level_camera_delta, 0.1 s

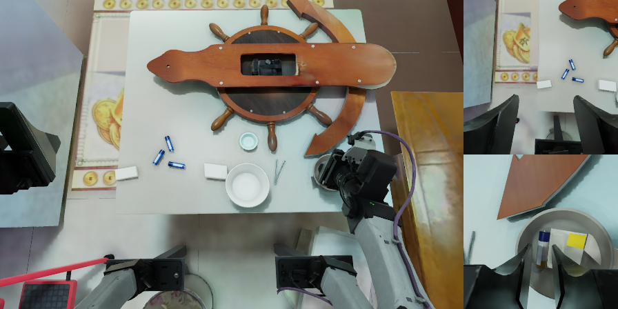R 274 729 134, -3 75 66, 97 18 -16, 23. L -273 334 99, -7 61 79, 100 8 3, 63. Camera 768, 1 97 23, 100 -1 0

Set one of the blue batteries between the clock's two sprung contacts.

R501496500500500500504 L500500500500500500501
